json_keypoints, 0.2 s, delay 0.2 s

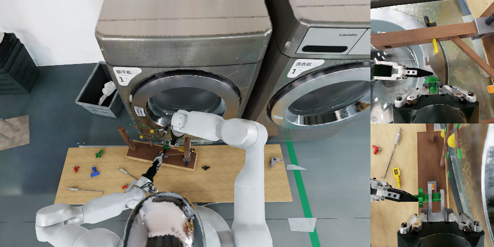R 525 48 346, 4 24 -97, 97 -24 -2, 30. L 485 83 342, 87 -48 -11, -4 16 -99, 12. Camera 41 -41 1491, 47 1 -88, -3 -100 -2
{"right": {"points": [519.6, 19.5, 462.0, 500.5, 54.5, 346.1, 548.9, 42.4, 345.2]}, "left": {"points": [380.4, 140.3, 355.0, 484.4, 85.4, 326.2, 485.6, 80.5, 357.7]}}

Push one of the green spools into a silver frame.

{"right": {"points": [515.8, 22.5, 461.3, 509.4, 54.7, 345.5, 528.8, 50.0, 344.8]}, "left": {"points": [386.8, 138.9, 355.0, 491.0, 83.2, 331.8, 491.8, 80.1, 351.6]}}
